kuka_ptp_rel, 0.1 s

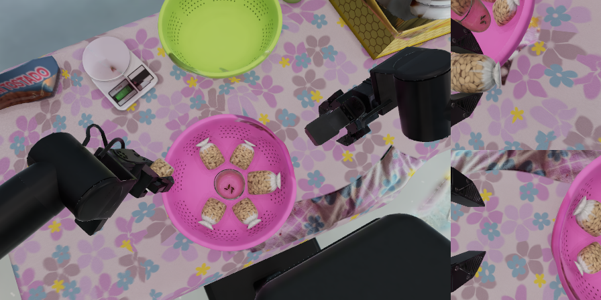R joints 79 -111 -48 -140 -16 56 42, 282 -268 153, 0 0 -100, 98 17 0, 65. L joints 91 126 73 -117 -93 -60 -8, 339 173 144, 6 -22 -97, 88 48 -6, 53. Camera 196 57 951, 17 -7 -98, -38 -92 0

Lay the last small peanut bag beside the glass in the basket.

L: PTP_REL {A1 -2.43, A2 5.35, A3 -2.31, A4 -0.53, A5 -0.55, A6 -0.66, A7 1.37}
L: GRIP(39.8)
